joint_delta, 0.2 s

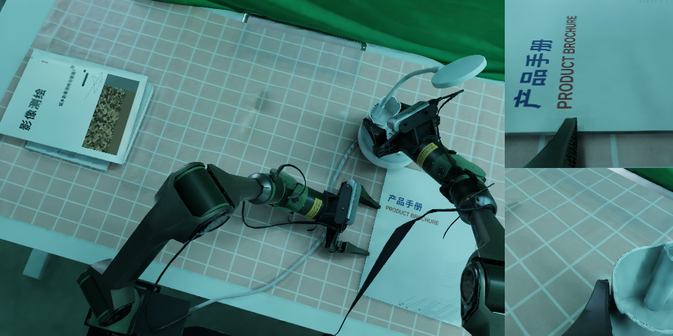R joints 8 118 -69 -76 -36 52, 496 -103 101, 60 64 -47, 73 -69 0, 70. L joints -43 133 -69 69 -48 -29, 284 -139 12, 0 -91 -40, -100 0 0, 95. Camera 23 31 1032, 29 9 -95, 30 -96 0

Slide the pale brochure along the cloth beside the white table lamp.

R500500500500500500482 L468522447492531470501
